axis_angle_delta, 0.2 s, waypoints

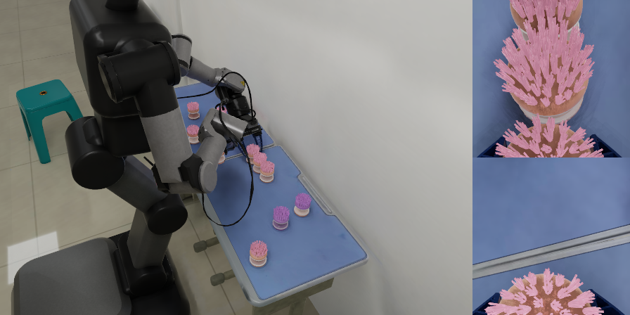R 256 28 92, 14 56 -82, 97 -24 0, 50. L 399 14 38, 1 -71 -71, -100 0 -1, 50. Camera -149 -959 997, 33 68 -66, 90 -44 0

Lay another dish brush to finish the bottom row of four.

right position: 1.0 -2.9 -0.2; rotation: -0.49 -0.52 -0.70 0.2; gripper: 3.8
left position: 0.0 0.0 0.0; gripper: 7.5
